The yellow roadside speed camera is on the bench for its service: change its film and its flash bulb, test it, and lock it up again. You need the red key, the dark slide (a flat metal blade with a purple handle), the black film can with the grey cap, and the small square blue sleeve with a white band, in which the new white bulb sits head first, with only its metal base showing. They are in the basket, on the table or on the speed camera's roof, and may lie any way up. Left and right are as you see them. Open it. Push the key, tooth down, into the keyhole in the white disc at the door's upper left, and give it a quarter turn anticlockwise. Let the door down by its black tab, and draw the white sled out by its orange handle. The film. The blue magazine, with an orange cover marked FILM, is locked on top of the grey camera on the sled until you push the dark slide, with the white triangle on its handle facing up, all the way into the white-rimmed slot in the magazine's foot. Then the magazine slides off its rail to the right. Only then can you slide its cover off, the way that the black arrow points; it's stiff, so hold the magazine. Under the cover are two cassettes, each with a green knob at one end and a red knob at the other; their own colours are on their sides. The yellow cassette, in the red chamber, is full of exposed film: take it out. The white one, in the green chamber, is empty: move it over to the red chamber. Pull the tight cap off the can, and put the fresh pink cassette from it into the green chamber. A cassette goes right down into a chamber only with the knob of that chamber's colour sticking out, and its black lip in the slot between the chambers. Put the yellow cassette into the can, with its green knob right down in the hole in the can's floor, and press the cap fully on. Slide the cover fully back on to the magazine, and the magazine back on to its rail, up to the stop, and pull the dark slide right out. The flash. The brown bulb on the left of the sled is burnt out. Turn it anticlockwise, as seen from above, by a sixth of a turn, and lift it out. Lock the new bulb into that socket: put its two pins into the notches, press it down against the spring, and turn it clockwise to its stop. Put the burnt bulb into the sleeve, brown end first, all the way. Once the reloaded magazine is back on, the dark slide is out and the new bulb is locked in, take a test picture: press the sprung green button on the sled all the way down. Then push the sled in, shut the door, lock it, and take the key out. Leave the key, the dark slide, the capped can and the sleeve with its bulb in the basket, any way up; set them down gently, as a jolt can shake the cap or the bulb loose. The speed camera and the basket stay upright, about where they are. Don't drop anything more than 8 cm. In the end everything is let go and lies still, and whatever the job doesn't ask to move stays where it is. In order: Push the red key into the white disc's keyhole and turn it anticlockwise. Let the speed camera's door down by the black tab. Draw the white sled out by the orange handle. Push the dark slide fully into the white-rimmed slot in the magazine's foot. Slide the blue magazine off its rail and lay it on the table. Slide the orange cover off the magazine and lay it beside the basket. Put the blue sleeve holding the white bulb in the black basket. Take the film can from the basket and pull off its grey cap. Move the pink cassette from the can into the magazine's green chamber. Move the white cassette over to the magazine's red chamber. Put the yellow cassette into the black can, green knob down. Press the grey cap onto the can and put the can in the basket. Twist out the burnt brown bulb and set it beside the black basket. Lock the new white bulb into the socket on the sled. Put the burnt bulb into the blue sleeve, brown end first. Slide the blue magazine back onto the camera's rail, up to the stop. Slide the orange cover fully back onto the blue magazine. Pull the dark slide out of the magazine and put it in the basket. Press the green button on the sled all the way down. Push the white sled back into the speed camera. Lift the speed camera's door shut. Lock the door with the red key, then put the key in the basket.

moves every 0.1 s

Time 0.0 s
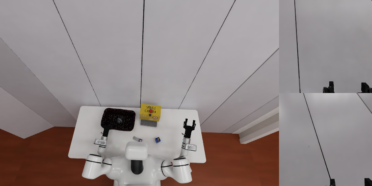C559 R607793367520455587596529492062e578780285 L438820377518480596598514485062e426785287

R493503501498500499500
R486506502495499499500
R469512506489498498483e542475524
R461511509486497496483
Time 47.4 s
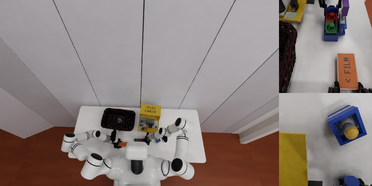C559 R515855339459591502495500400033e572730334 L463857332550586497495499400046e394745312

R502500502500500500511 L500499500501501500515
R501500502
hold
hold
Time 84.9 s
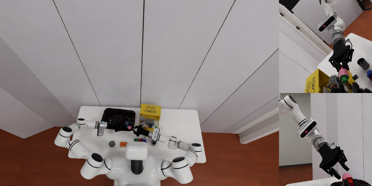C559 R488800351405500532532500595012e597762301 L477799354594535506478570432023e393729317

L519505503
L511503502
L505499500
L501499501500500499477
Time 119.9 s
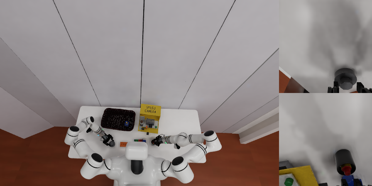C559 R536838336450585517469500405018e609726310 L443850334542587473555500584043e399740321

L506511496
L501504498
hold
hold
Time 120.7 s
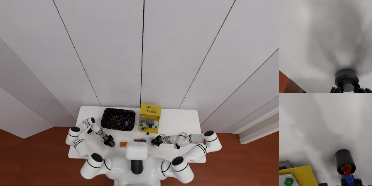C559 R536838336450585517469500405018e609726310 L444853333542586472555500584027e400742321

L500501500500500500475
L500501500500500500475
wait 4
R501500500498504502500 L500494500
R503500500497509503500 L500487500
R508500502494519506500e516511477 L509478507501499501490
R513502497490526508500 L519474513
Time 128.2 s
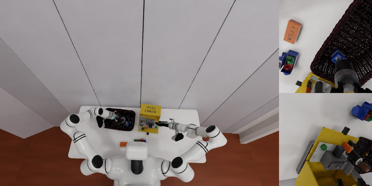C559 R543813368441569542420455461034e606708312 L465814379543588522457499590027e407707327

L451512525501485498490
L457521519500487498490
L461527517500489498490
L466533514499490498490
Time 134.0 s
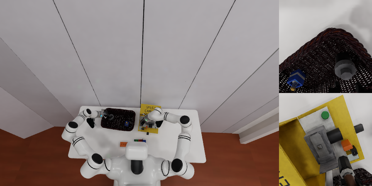C559 R509824374471594518450501413022e574723334 L438833394539585535434500575038e400728324

R500501499499484500490
R500501499499484500490
R500501499499484500490
R500501499499484500490
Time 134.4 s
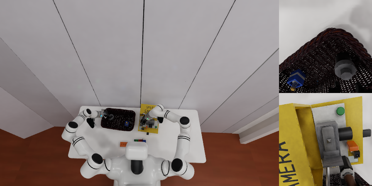C559 R509824374467594508478501403022e574727334 L438833394539585535434500575038e400728324

R500501499499484500490
R500501499499491500490
hold
hold
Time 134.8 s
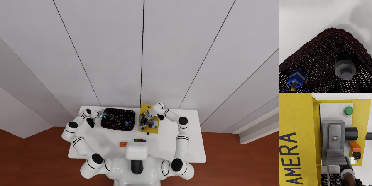C559 R509824374466594504488500401022e572729334 L438833394539585535434500575038e400728324

hold
R500498499
R500495499
R500493499
R500493500
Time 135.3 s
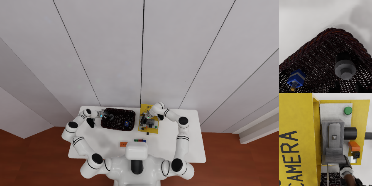C559 R509823374466594504488500401022e572728334 L438833394539585535434500575038e400728324

R500495500
R500497500
hold
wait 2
R500492500 L503496497500500497500
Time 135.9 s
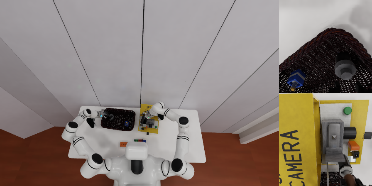C559 R509821374466594504488500401022e572728334 L438833394539585535434500575038e399729324

R500486500 L506493493500500494500
R496483495495509504490 L513486482499500487489
R494485492491518507490 L518480474498500481489
R493489489486524509490 L520476467496501477492
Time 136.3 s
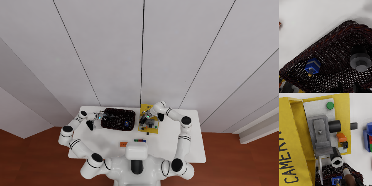C559 R506815370459591501471488405022e576726333 L445826386557575532437516576028e393731317

R492490488483527511490 L523473465495501475500
R491491486481527511490 L524474464497500475500
R491492486479526510490 L524475464499500475500
R490492487478525510490 L525479462500499474500
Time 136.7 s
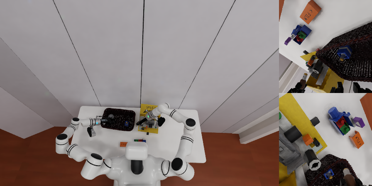C559 R500810364443582494443456431022e582729331 L454814372581552529448539576027e388738306

R491492486477525509490 L525481464502498474500
R491492486476524508490 L525484463503497474500
R490491486475523508490e512518491 L525483464504497474500
R490492486474522508490e509520491 L524484466504497475500
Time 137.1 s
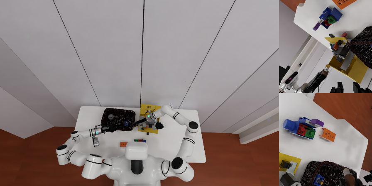C559 R495806360431572490434432469022e586733328 L462808358592523532460550577027e387751295

R490495482473520507490 L523484468504497476500
R489493484472518507490 L520486473503498480500
R489491486472517507490 L516488479502498483500
R492494488476514504490 L511491487502499488500
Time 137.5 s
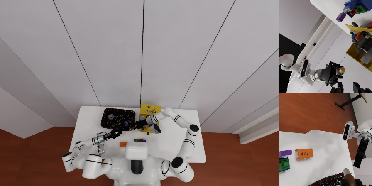C559 R490802352419556484442422522022e588740325 L470802346593493535475557578027e393764287

R494496490481510503490 L507494492501499493500
R496499493487506502490 L503496497501499497500
R498501495492504501490 L501498499
R500501498496502500490
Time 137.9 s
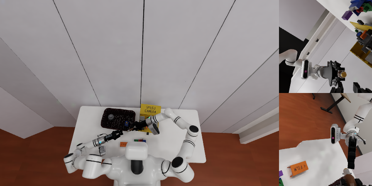C559 R488800350415550482447425540022e588742324 L471801344593489536476558578027e395766286

R501502500
R502503500
R501502500
R501502500
R501502500
R501502500
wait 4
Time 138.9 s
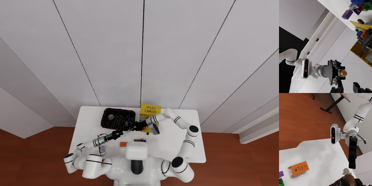C559 R488801350415550482447425540022e588742324 L471801344593489536477558578027e396767286

L509503501500501499500
L518507502
L523505503501501499500
L522502504
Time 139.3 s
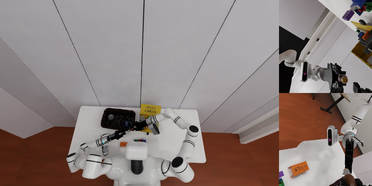C559 R488801350415550482447425540022e588742324 L477803345592487536477558579027e398769287

L521499506
L520498507
L512499504
L504500500
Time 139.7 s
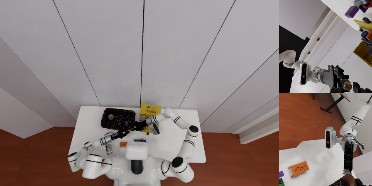C559 R488801350415550482447425540022e588742324 L483802347593487536478558579027e399770288

L501501500500500500474
L501501500500500500474
L500501499500501500486
L500501499500501500488
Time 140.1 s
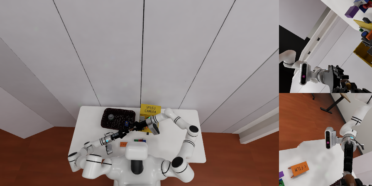C559 R488801350415550482447425540022e588742324 L483802347593487535478557579014e400770288

L501501500500500500488
L501501500500500500488
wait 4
R500499500500500500514
R500500500500500500512
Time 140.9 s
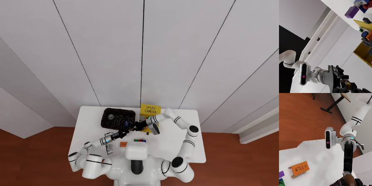C559 R488801350415550482447425540027e588742324 L483802347593487535478557579014e400770288

R499500500500500501510
hold
hold
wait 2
R507496501 L497504499496499501490
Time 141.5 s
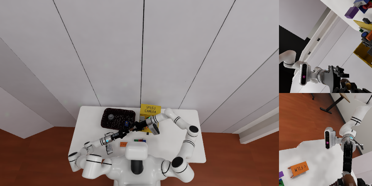C559 R488801350415550482448425540033e588743324 L483802347593487535478557579014e400770288

R514492503 L495510498493497502490
R518490506 L488523495486493505490
R517490505 L483534493479489506490
R511495504 L478542491475486507490
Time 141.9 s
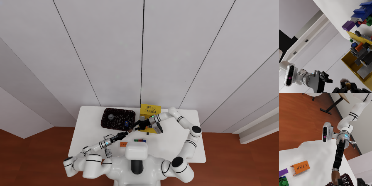C559 R494797351415549482448425540033e591740323 L481810345590499544469570565014e395767281

R504499502 L476544491474484507490
L476545490474482506490
L476545490475481505490
L477543489476480505490
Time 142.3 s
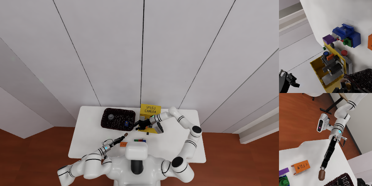C559 R495797351415550482448425540033e592740323 L471830342573530561448583521014e392762266

L477541489477480505490
L479532491478486508490
L482523494478491510490
L482511498479498514490
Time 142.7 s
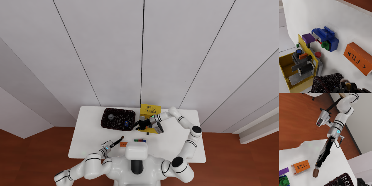C559 R495797351415550482448425540033e592740323 L464841339556558559437576486014e390757263

L483507498479504516490
L482501503480507517490
L482500502480509518490
L483497504480510517490
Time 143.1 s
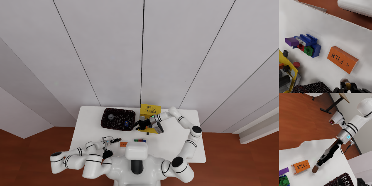C559 R495797351415550482448425540033e592740323 L458843338544584532419552473014e384745288

L483495507481509516490
L483493511481508516490
L485494510480508516490
L489492510480508514490
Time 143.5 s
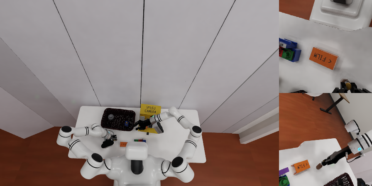C559 R495797351415550482448425540033e592740323 L450843340523597501406522473014e395729319

L493493504479508513490
L496499498481506511490
L498503497483506508490e535521524
L500512496490503504490
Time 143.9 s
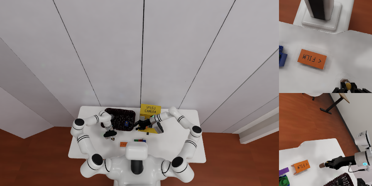C559 R495797351415550482448425540033e592740323 L447843342506597477402502479014e409732331

L503519495496501501490
L501515495
L500509498
L500504499
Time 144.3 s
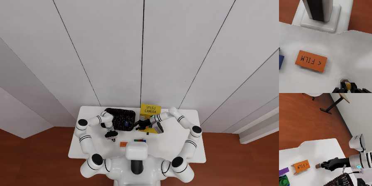C559 R495797351415550482448425540033e592740323 L447848341506597475402501480014e412736332

L499501499
L499500499500499501514
L499500499500499501513
L499500500500500500510
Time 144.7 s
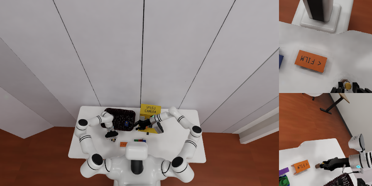C559 R495797351415550482448425540033e592740323 L447848341505597475402500480024e412736332

hold
hold
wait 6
R500500490 L500492502
R500500480 L499485504
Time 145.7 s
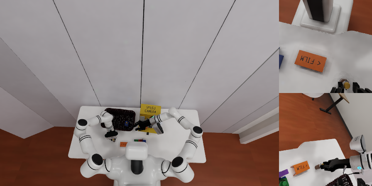C559 R494796348415549482448425540033e593740322 L447846341506597474402500479025e412735332

R501501475 L503474513502492503500
R501501477 L507467519503484506500
R502501487 L513465527506477507500
R502502497 L515467531507470508500
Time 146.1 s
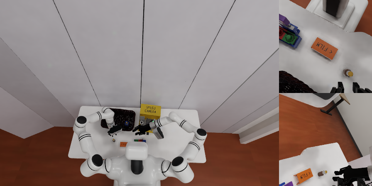C559 R494796341415550482448425540033e598739318 L451834349504598481414493450025e414727334

L519474537508469507500
L521481540508470507500e522493511
L526491544508471506500e531505513
L529499546507472505500
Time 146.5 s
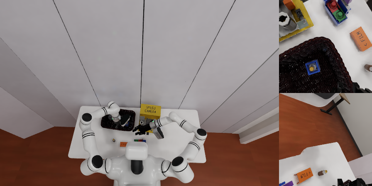C559 R494797341415550482448425540033e598739318 L460827367500600494448495415025e424724338

L528503540506477503500
L526504533505481502500
L518504521503488502500
L513503512502493501500
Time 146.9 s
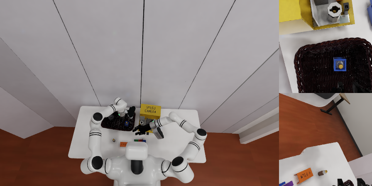C559 R494797341415550482448425540033e598739318 L468828379499600501472500404025e437727340

L507502504
L503501501
hold
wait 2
L511513499500501499500
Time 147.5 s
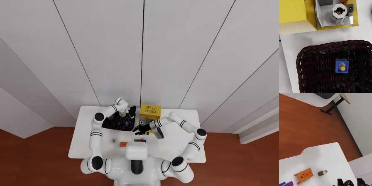C559 R494797341415550482448425540033e598739318 L469828380498600501474500403025e439728340

L521527497
L518531494499502499500
L509528495
L502525498
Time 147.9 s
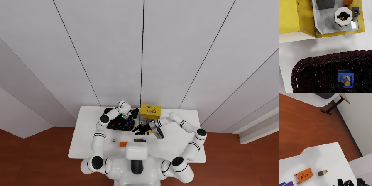C559 R494797341415550482448425540033e598739318 L475840379500600501473501404025e446736339

L501524497
L500515497
L500506498
hold
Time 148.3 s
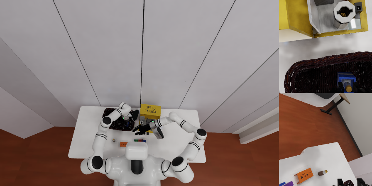C559 R494797341415550482448425540033e598739318 L475845379500600501473501404025e448740338

hold
hold
hold
L500500499500501500476
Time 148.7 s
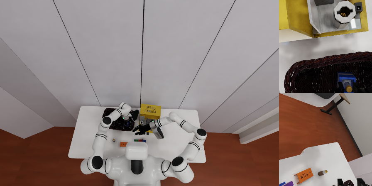C559 R494797341415550482448425540033e598739318 L475845379500600501473500404019e448740338

L500500499500500500476
L499500500500500500487
L498500501500500500488
L499500501500500500488
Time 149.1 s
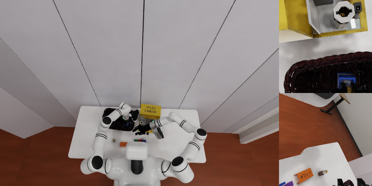C559 R494797341415550482448425540033e598739318 L475845379500600501472501404014e448740338

hold
hold
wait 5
R508500501 L500493500
R515499503499500501500 L500487500
